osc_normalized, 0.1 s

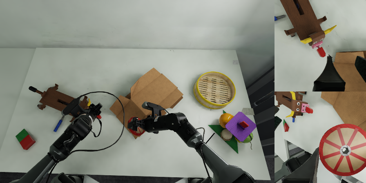R 244 -10 178, 7 63 -78, 3 -78 -62, 89. L 303 206 201, 54 11 -84, 62 -72 31, 45. Camera 62 -21 943, 42 2 -91, 2 -100 -2

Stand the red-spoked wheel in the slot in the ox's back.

[0.021, -0.008, 0.019, 0.014, 0.033, -0.053, 0.03, -0.022, -0.073, 0.032, -0.012, -0.030, -0.052, 0.11]
